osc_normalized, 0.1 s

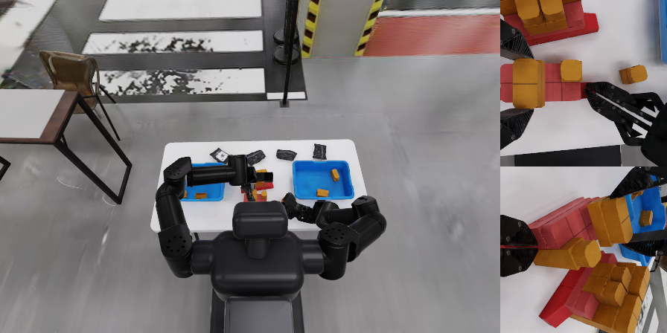R 399 -84 46, 46 69 -56, 83 -56 0, 2. L 420 13 132, -1 -17 -99, -100 7 0, 56. Camera -197 2 1437, 52 2 -86, 0 -100 -2

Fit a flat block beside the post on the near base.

[0.000, 0.000, 0.000, 0.000, 0.000, 0.000, 0.97, -0.001, -0.024, -0.004, 0.000, 0.000, 0.000, 0.71]
